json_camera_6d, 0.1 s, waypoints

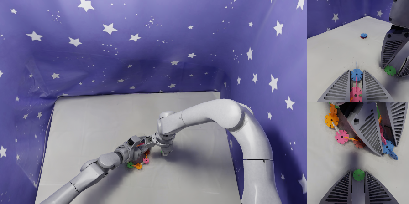R 53 258 1294, -1 48 88, -16 -87 47, 34. L -33 210 1318, 53 -18 83, 72 62 -33, 31. Camera 1281, 0 -47 -88
{"right": {"position": [0.053, 0.258, 1.294], "rotation": [-0.988, 0.135, -0.079, -0.157, -0.868, 0.471], "gripper": 0.034}, "left": {"position": [-0.033, 0.210, 1.318], "rotation": [0.451, -0.767, -0.456, 0.717, 0.616, -0.326], "gripper": 0.031}}

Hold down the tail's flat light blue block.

{"right": {"position": [0.055, 0.257, 1.299], "rotation": [-0.988, 0.136, -0.070, -0.153, -0.873, 0.463], "gripper": 0.035}, "left": {"position": [-0.033, 0.210, 1.318], "rotation": [0.452, -0.768, -0.454, 0.718, 0.615, -0.326], "gripper": 0.028}}
